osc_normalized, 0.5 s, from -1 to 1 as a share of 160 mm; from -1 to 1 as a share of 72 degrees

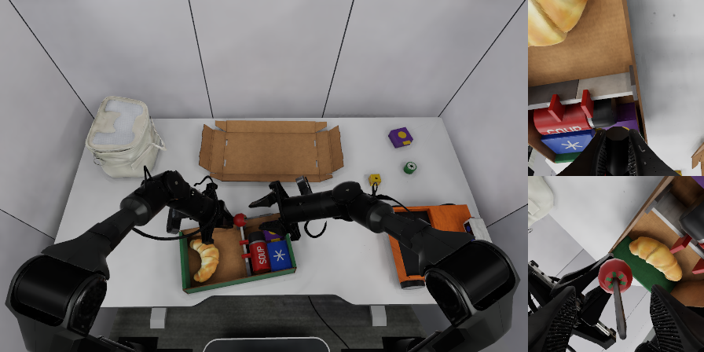R 297 24 148, 9 83 -55, -68 -36 -64, 52. L 295 106 110, 1 -48 -88, 100 0 1, 15. Camera 10 19 856, 49 -1 -87, -1 -100 0

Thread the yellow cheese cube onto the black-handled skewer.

[-0.024, -0.219, 0.131, -0.002, 0.002, 0.000, -0.04, 0.001, 0.000, 0.005, -0.001, -0.001, 0.001, 1.00]
